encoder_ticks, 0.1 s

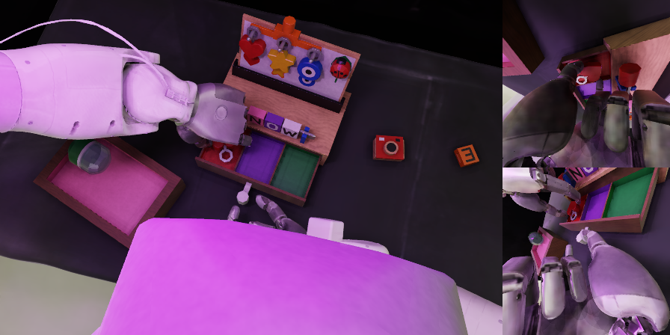R joints 48 -42 -5 105 113 -12 -8, 314 59 66, 81 57 -17, 58 -82 0, 31, tips -49 -75 199, -45 -114 197, -26 -77 97, -6 -78 92, 12 -86 82. L joints 106 -34 -55 88 -122 -23 14, 429 131 51, 17 6 -98, 35 -94 1, 41, tips -49 72 196, -49 126 197, -27 81 95, -5 83 90, 13 89 80. Camera 174 24 794, 27 6 -96, 21 -98 0
2598,1565,1990,3245,3331,1916,1956,31,-49,-75,199,-45,-114,197,-26,-77,97,-6,-78,92,12,-86,82,3257,1662,1427,3052,663,1783,2203,41,-49,72,196,-49,126,197,-27,81,95,-5,83,90,13,89,80

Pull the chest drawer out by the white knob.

2598,1565,1990,3245,3331,1916,1956,33,-49,-76,199,-45,-113,197,-26,-77,97,-6,-78,92,12,-86,82,3257,1662,1427,3051,663,1783,2203,41,-49,72,196,-49,126,197,-27,81,94,-5,83,90,13,89,80
